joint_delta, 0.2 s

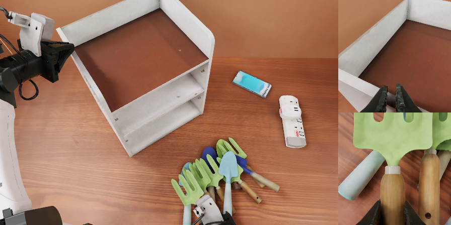R joints 86 56 19 -31 28 44, 97 -71 54, 50 29 -82, 56 -82 6, 21. L joints 20 90 104 -48 46 26, 421 284 414, 80 -46 -39, -50 -86 -1, 7. Camera 4 7 861, 48 5 -87, 4 -100 -3

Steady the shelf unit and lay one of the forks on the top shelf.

R500465577420498500479 L501507502490500502499
